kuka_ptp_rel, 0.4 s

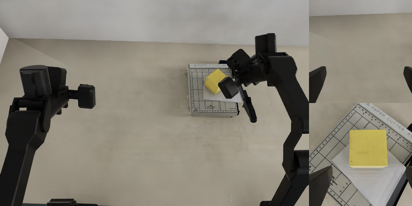R joints 4 115 99 -51 -20 -34, 469 -210 112, 34 36 -87, 67 -74 -4, 82. L joints 2 70 64 -36 5 4, 359 299 231, 74 -6 -67, -7 -100 1, 86. Camera 7 34 903, 41 2 -91, 4 -100 -1

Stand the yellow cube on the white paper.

R: PTP_REL {A1 -0.87, A2 -0.89, A3 2.03, A4 -3.15, A5 -0.31, A6 -0.82}
R: GRIP(81.5)
